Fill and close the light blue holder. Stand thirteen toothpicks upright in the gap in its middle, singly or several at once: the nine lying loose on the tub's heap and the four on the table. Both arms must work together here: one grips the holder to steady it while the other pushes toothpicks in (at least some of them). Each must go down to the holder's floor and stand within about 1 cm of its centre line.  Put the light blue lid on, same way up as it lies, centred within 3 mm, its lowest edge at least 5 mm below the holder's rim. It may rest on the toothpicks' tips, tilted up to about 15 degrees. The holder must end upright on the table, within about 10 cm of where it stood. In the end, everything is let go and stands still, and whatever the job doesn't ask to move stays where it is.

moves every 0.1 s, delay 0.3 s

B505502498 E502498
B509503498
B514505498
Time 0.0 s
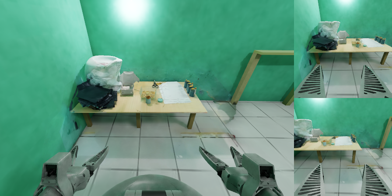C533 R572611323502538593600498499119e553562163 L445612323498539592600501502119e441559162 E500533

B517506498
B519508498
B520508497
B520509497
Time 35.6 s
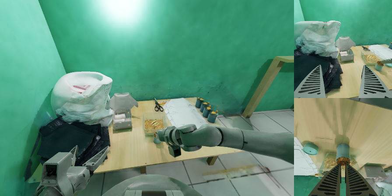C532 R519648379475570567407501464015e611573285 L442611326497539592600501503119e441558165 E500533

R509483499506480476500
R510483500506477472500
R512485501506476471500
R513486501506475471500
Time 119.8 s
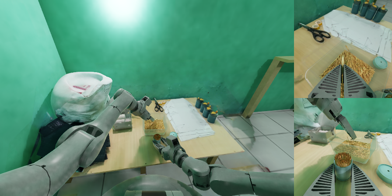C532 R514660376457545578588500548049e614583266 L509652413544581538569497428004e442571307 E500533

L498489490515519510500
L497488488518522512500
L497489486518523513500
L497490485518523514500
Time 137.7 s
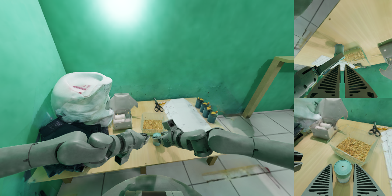C532 R513650377461568562584500554063e616575276 L500632363549558565420502560012e388552277 E500533

R513472481
R516466478
R514470483
R512476489
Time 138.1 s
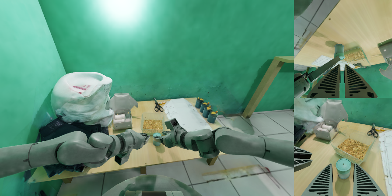C532 R516644372460568562584500554063e620571273 L500632363549558565420502560012e388552277 E500533

R507486495
R504494499
R501498500e499503499
Re498504499
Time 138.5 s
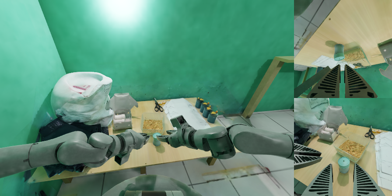C532 R520634365460568562584500554063e626564269 L500632363549558565420502560012e388552277 E500533

R499504496
R500502498
hold
hold
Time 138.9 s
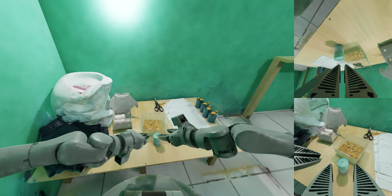C532 R521632366461567563584500554063e626564268 L500632363549558565420502560012e388552277 E500533

hold
hold
hold
hold
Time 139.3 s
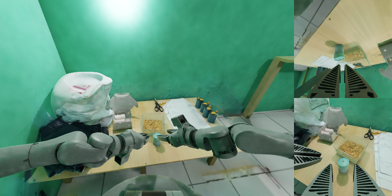C532 R521633365460568562584500554063e626564268 L500632363549558565420502560012e388552277 E500533

hold
hold
hold
hold
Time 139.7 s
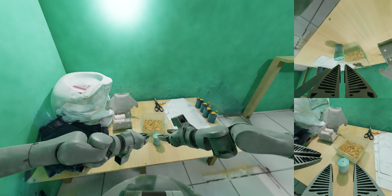C532 R521633365460568562584500554063e626564268 L500632363549558565420502560012e388552277 E500533

hold
hold
hold
hold
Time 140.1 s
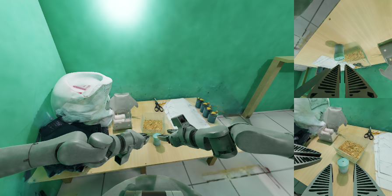C532 R521633365461568562584500554063e626564268 L500632363549558565420502560012e388552277 E500533

done
